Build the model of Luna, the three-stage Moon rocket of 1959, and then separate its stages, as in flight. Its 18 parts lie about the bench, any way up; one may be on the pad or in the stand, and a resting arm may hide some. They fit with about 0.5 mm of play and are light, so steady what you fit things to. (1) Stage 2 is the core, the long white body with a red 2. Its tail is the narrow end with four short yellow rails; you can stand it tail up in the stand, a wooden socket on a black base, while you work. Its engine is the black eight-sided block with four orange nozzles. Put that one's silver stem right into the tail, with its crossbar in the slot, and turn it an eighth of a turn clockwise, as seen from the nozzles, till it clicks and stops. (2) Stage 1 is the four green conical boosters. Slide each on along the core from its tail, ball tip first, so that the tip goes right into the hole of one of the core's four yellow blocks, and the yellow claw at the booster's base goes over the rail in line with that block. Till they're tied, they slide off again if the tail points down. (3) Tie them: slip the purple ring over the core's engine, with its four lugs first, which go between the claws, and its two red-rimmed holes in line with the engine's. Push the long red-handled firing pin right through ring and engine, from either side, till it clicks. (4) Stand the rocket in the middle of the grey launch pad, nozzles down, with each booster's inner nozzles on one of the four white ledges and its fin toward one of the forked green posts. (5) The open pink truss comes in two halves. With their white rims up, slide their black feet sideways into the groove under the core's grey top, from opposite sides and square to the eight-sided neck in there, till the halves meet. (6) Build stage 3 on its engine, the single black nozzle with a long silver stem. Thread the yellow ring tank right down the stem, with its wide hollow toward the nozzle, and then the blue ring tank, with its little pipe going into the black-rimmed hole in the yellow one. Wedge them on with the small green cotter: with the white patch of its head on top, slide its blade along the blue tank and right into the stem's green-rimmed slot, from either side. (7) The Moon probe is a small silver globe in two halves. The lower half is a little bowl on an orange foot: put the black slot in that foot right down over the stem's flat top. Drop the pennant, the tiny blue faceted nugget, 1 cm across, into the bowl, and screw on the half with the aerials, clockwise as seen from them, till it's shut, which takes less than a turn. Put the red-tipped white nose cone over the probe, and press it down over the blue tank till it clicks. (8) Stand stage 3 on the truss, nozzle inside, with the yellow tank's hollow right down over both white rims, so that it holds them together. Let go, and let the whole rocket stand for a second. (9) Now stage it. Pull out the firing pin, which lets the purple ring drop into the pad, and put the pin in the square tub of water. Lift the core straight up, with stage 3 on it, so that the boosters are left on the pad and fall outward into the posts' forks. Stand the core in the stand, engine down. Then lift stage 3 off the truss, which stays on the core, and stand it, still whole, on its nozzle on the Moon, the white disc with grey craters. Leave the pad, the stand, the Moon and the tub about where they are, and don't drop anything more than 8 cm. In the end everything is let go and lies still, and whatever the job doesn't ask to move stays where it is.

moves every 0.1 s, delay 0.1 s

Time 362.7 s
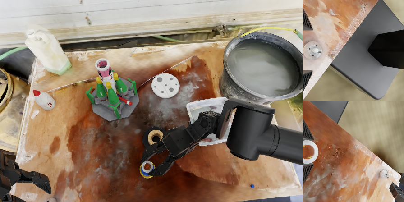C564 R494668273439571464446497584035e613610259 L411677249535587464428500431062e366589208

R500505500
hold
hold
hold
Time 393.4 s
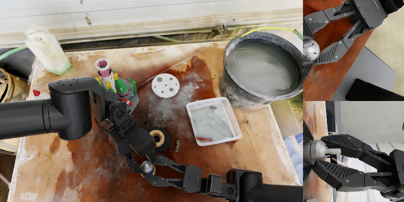C564 R491670274403499524524500597036e614624242 L494666273532587462422501438036e398588270

L501501501500518500490
L501500501500509500490
L501500500
L500500500
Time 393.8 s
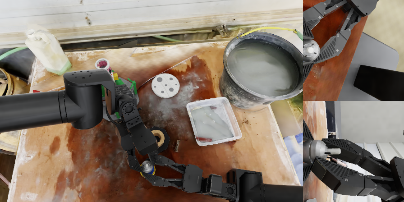C564 R491670274403499524524500597036e614624242 L494666273524587457411501454036e404589273

hold
L500500500500500500514
L500500500500500500514
L500500500500500500512
L500500500500500500506
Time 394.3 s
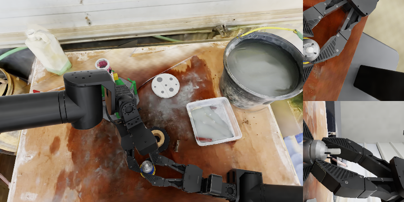C564 R491670274403499524524500597036e614624242 L494666273524587457412501453045e404589273

hold
hold
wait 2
L501499498499492500500
L503499496499484500500
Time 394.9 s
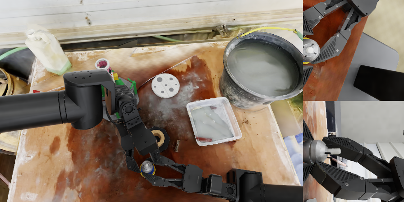C564 R491670274403499524524500597036e614624242 L495666273525587458413501451048e403588273

L502499496499482501500
L502498495499482500500
L502498497500482500500
L502498497500482500500
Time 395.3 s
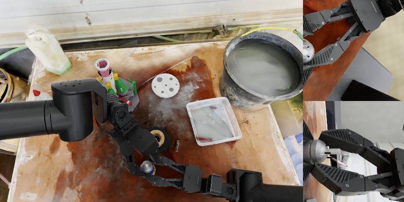C564 R491670274403499524524500597036e614624242 L496666272535586464429500430048e397587269

L502498498500482500500
L501498499500482500500
L501498500501482500500
L501499500501482500500
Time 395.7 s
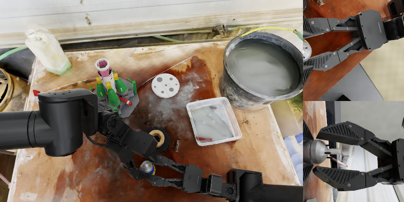C564 R491670274403499524524500597036e614624242 L497665272544587476451500413048e392587265

L500499499500490500500
hold
L500500500500500500495
L500500500500500500495
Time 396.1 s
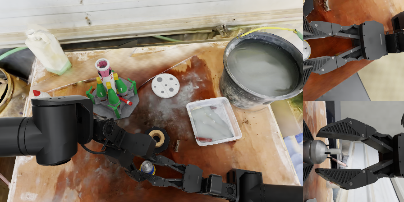C564 R491670274403499524524500597036e614624242 L497665272546587481462501408048e389587263

L500500500500500500494
L500500500500500500494
L500500500500500500494
L500500500500500500494
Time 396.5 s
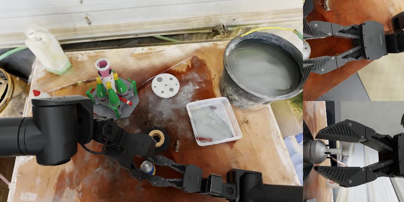C564 R491670274403499524524500597036e614624242 L497665272546587481462501407041e389587263

L500500500500500500494
L500500500500500500494
L500500500500500500494
L500500500500500500494
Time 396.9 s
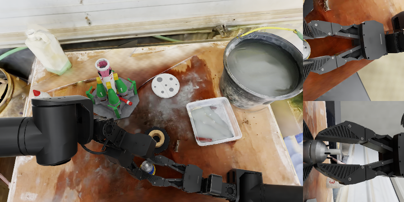C564 R491670274403499524524500597036e614624242 L497665272546587481462500408036e389587263

L500500500500500500495
L500500500500500500495
L500500500500500500507
hold
hold
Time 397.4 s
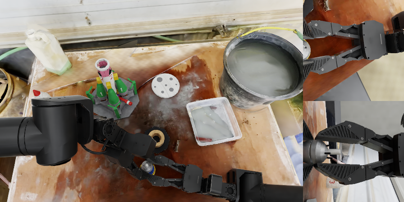C564 R491670274403499524524500597036e614624242 L497665272546587481462500408036e390587263

hold
L500500500500508500500
L499501499500515500500
L499501499500518500500
L499501499500519500500
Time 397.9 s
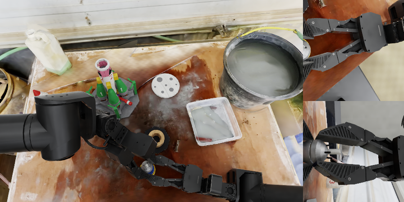C564 R491670274403499524524500597036e614624242 L497665271543587475449501414036e391587265

L499501499499518500500
L499501500499518500500
L499501499500518500500
L499501499500518501500
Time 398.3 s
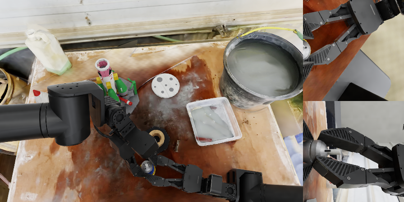C564 R491670274403499524524500597036e614624242 L496665271535586464427501431036e397587269

L499501499500519501500
L499501500500519500500
L499501499500518500500
L499501499500518500500
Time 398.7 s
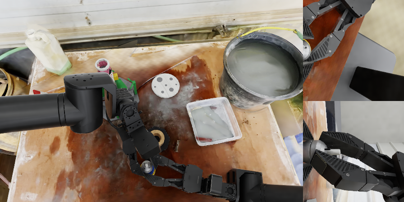C564 R491670274403499524524500597036e614624242 L496665270524587456411501453036e404587274

L499501499500519500500
L499501500499519501500
L499501500499519501500
L499501500500519500500
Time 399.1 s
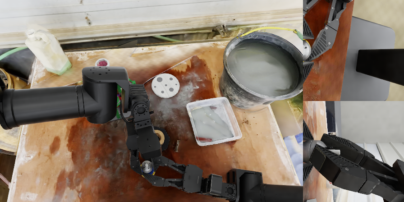C564 R491670274403499524524500597036e614624242 L495665270511587451402500479036e413589278

L499501500500518500500
L499501500500518500500
L499501500500519500500
L498501500500519500500
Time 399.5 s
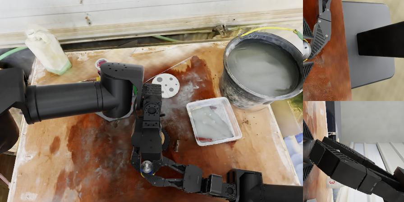C564 R491670274403499524524500597036e614624242 L494665270497587450400501506036e423591281

L499501500500519500500e529496504
L499501500500519500500e530493504
L498501501501519501500
L499500501500519501500
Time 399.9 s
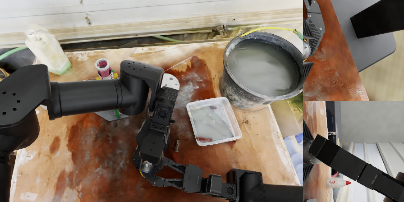C564 R491671274403499524524500597036e614624242 L494665270484587453406501534036e434590283

L499500501500511501500
Le506495500
Le502494500
hold
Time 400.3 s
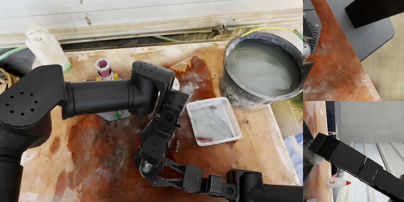C564 R491671274403499524524500597036e614624242 L493665270478587455411500545036e439591283

hold
hold
R500500500500500500518 L500501500500500500518
R500500500500500500518 L500501500500500500518
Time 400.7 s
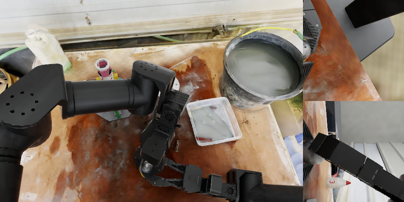C564 R491671274403499524524500597036e614624242 L493665270477587456411500546037e440590283

R500500500500500500515 L501500500500500499514
R500500500500500500507 L501500499500500499506
L500499500
hold
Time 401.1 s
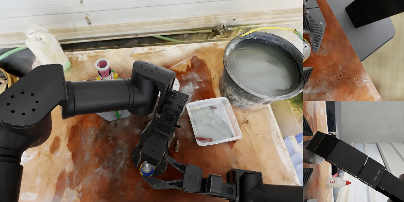C564 R491671274403499524524500597051e614624242 L493666270478587456411500546053e440590283

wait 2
R510500497 L501490502
R517500495 L503483504
R519502494 L503482506
R511501496 L502490504e507484500
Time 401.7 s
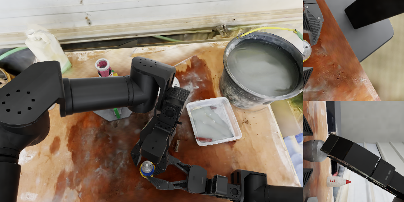C564 R496670274403499524524500597052e615622241 L494661271478587455411501545053e440587283

R509501497 L502492503e509483500
R509500496 L500492504
R509502496 L500492504
R508501496 L500494503
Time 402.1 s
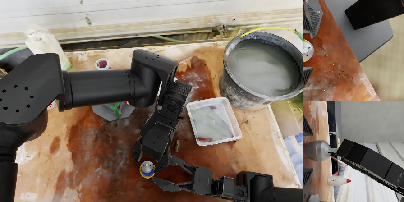C564 R499670273403499524524500597052e617621240 L494657272478587455411501545053e441582283

R507501497 L501494502
R507501497 L502494502e507489499
R507501497 L502493502e508488499
R506501497 L500495503
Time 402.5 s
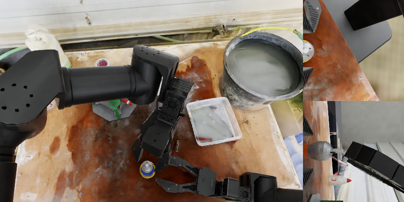C564 R502671272403499524524500597052e618620239 L495654273478587455411501545053e442580283

R503501498 L500498501
R501500498
hold
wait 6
R514496496500500500519 L492489507500500498528
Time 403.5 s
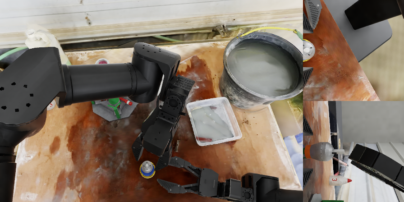C564 R503671271403499524524500597052e619619239 L495653274478587456411501545053e442578283

R527492492500500500519 L484479514501500496528
R525495494500500499514 L485481514501499496521
R524494493500500499506 L483487514502498491509
R528491492 L477490518503497486500e461485495
